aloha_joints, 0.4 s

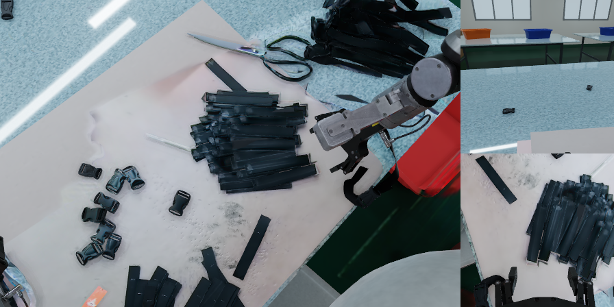R joints -53 54 39 -126 6 22 63, 260 -310 100, 29 43 -86, 92 -36 13, 69. L joints -2 7 -2 -102 -5 30 -11, 561 221 147, 94 -16 -29, -16 -99 2, 69. Camera 179 30 985, 21 -23 -95, -74 -68 0
[-0.040, 0.121, -0.028, -1.777, -0.091, 0.522, -0.189, 1.00, -0.917, 0.937, 0.683, -2.199, 0.099, 0.380, 1.106, 1.00]

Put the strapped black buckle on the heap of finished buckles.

[-0.040, 0.121, -0.028, -1.777, -0.091, 0.522, -0.189, 1.00, -1.133, 0.944, 0.804, -2.258, 0.015, 0.269, 1.190, 1.00]
